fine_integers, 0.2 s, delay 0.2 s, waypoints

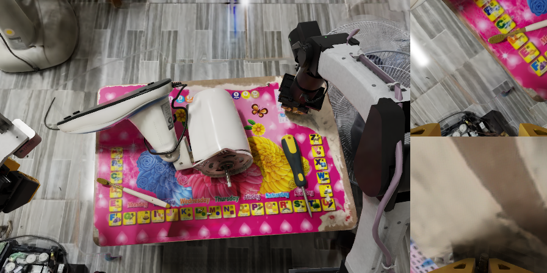R 421 -191 12, -1 -1 -100, -40 -92 1, 6. L 219 344 233, 25 -22 -94, -63 -77 1, 40. Camera 97 46 739, 33 -1 -94, -4 -100 0
42106,-19126,1224,30677,-6440,-121,604,21865,34423,23294,28060,-9969,4782,4037

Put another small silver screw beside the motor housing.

42106,-19126,4224,30623,-6400,-49,0,21860,34425,23320,28051,-9996,4796,3997
